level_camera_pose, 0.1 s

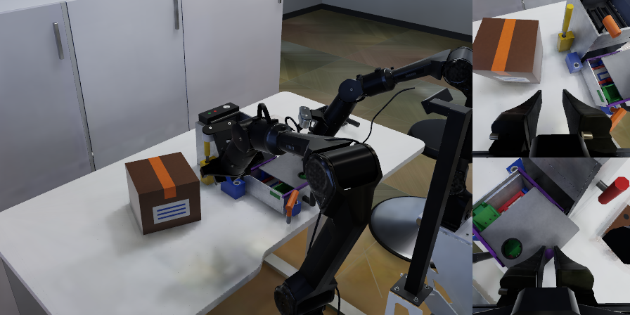R 194 682 1135, -47 88 2, 4 -1 100, 14. L -24 610 924, -26 81 52, 90 0 44, 34. Camera 762, 0 52 86, 100 0 0
R549671534453588502504499600014 L494653481474581552590500544034

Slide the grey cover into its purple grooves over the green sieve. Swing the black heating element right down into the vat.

R546671532453588502504500600000 L494653481474581552590500544035
